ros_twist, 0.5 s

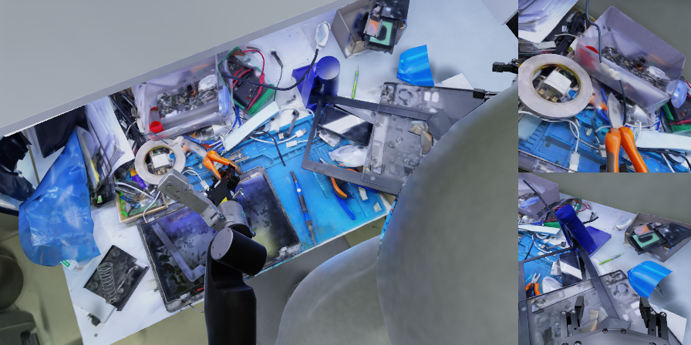R 254 -425 261, 74 34 -58, 41 -91 -3, 69. L 362 117 61, 76 -9 -65, 27 -86 44, 17. Camera 129 123 819, 26 -12 -96, -43 -90 0

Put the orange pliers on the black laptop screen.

right_twist: {linear: {x: 0.000, y: 0.000, z: 0.000}, angular: {x: 0.00, y: 0.00, z: 0.00}}
right_gripper: {position: 0.069}
left_twist: {linear: {x: -0.054, y: 0.078, z: 0.010}, angular: {x: 0.09, y: -0.10, z: -0.38}}
left_gripper: {position: 0.000}
